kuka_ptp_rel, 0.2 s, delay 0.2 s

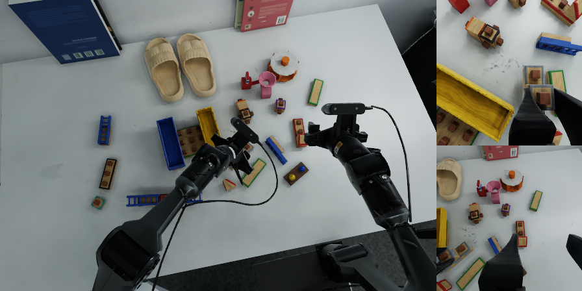R joints 3 68 -52 -13 35 21, 330 -309 216, 67 -12 -74, -17 -99 1, 67. L joints -47 119 -94 -7 40 12, 341 -100 88, 26 -41 -87, -83 -56 1, 31. Camera 118 13 930, 29 -6 -96, -19 -98 0

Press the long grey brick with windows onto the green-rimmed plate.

R: GRIP(68.0)
L: PTP_REL {A1 -0.04, A2 -0.10, A3 0.19, A4 0.03, A5 -0.17, A6 -0.05}
L: GRIP(17.3)
